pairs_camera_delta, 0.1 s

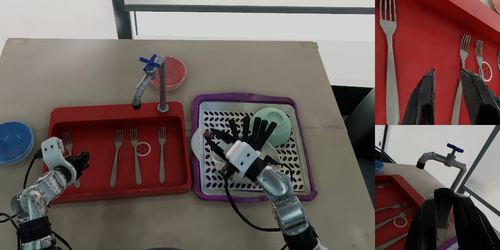R 51 24 699, -75 -58 30, 62 -78 5, 17. L -285 83 873, 16 -33 93, 87 -40 -29, 25. Camera 885, 6 -52 -85

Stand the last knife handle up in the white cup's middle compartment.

R: position x=+33 y=-14 z=-8 rotation rx=-11.3 ry=-0.7 rz=+5.3 grip=-17 | L: position x=-27 y=-1 z=+9 rotation rx=-3.0 ry=-9.3 rz=+2.0 grip=-1
